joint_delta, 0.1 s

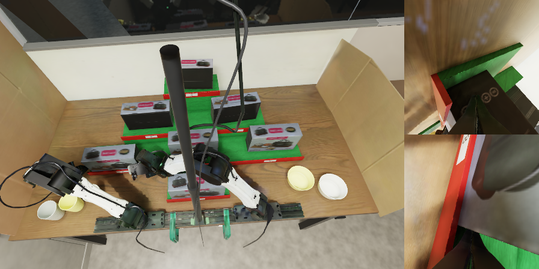R joints 65 131 84 5 8 -51, 267 266 31, 42 60 -69, 77 16 61, 0. L joints 65 129 88 -63 49 -25, 265 529 47, 61 -45 -65, 79 28 55, 0. Camera -188 -26 972, 54 -1 -84, -6 -100 -3

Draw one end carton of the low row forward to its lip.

R516476490520483503500 L503491489475486507500
